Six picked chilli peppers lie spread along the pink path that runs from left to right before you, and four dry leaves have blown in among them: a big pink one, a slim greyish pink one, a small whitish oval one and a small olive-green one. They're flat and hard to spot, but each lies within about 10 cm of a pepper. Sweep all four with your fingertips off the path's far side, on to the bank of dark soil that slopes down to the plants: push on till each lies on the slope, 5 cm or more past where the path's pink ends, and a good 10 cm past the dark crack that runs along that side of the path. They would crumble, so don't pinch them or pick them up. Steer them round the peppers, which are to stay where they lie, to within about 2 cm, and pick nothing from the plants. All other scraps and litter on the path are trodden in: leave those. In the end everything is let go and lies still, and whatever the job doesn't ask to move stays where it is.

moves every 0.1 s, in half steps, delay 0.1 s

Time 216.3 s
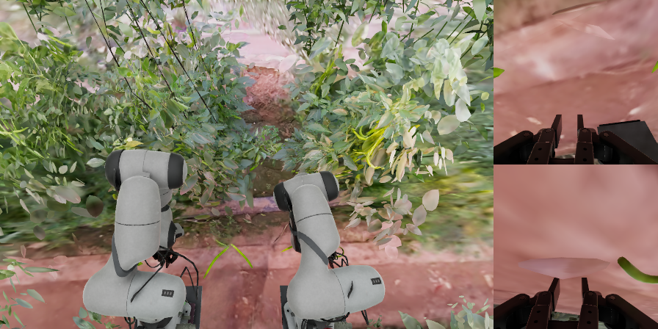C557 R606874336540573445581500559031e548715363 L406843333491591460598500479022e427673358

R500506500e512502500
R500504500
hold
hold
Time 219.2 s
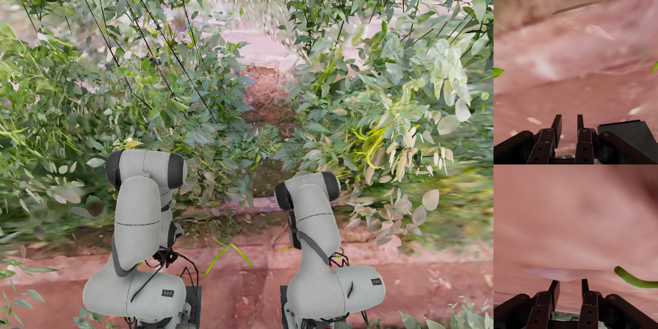C557 R603875339540572443582500557031e549715363 L406843333491591460598500479022e427673358

R473502528504504500500e508492503
R471502527502510501500e520490503
R471502527503516502500
R471502527503522502500
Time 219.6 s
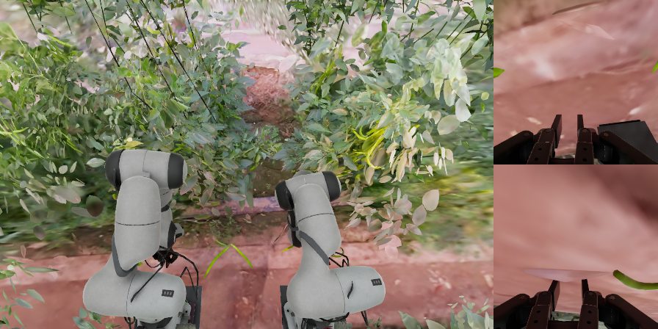C557 R601875341538571441584500554031e550714363 L406843333491591460598500479022e427673358

R473502528505526503500
R471502527503526502500
R471502527503526502500
R471502524503526502500
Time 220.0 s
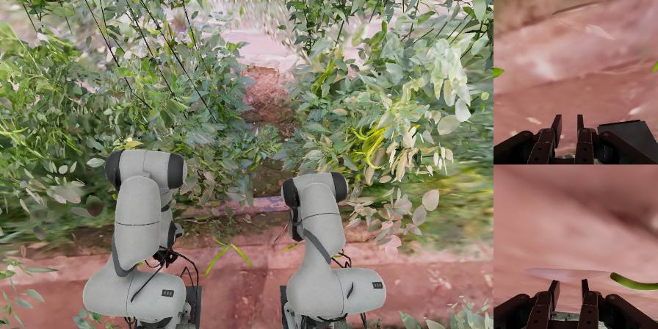C557 R600875343531572438590500544031e556714364 L406843333491591460598500479022e427673358

R471502524503526502500
R472502523503528502500
R472502523503528502500
R472502523503528502500
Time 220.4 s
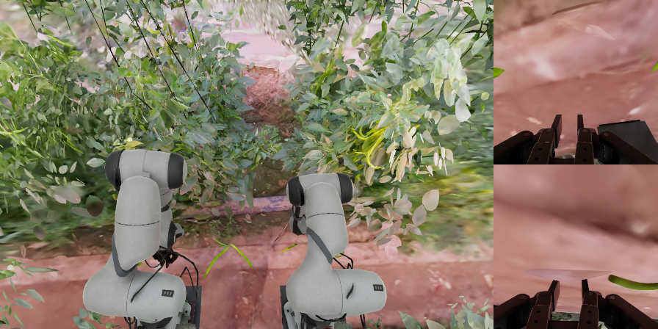C557 R598875346523572434594500533031e560714364 L406843333491591460598500479022e427673358

R472502523503528502500
R472502523503528502500
R472502523502530501500
R474502524502530501500
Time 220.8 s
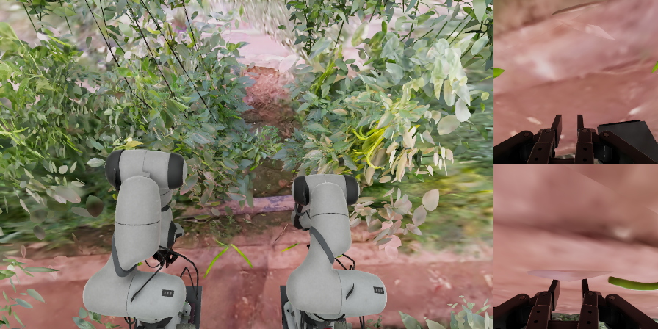C557 R596875349514572433598500521031e565714363 L406843333491591460598500479022e427673358

R474502524502530501500
R478502520500528500500
R478502517500528500500
R481504516498522499500e522510495
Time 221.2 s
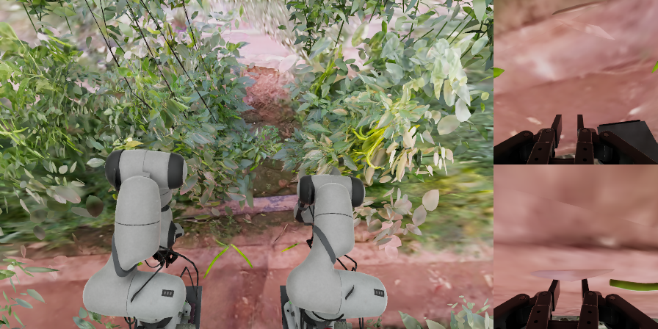C557 R595874353505573432600499506031e569714362 L406843333491591460598500479022e427673358

R482504514497516501500e517510496
R484504514497510501500
R489504514
R490504513
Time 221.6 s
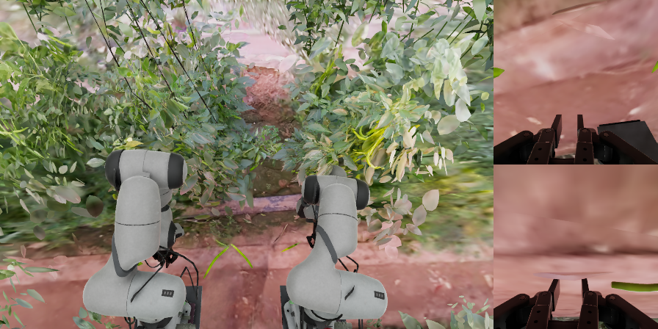C557 R594874356500574432600500499031e572715362 L406843333491591460598500479022e427673358

R489504514
R489504514
R489504514
R490504515
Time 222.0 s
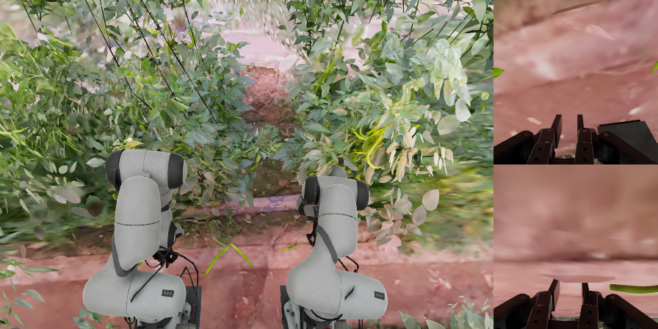C557 R594874358499573432600500499031e572715362 L406843333491591460598500479022e427673358

R489506517
R489506517
R489508517
R488508519
